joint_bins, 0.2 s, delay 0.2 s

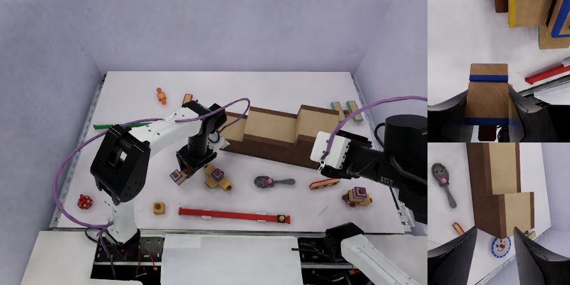R joints 17 44 73 -67 -19 -60, 181 -224 304, 62 52 -59, 77 -26 59, 45. L joints -39 110 83 -71 -1 11, 232 136 68, -11 11 -99, -75 -66 1, 31. Camera -110 32 836, 51 2 -86, 1 -100 -2

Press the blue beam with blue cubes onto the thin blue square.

127 128 129 125 125 126 143 128 128 128 128 129 128 0
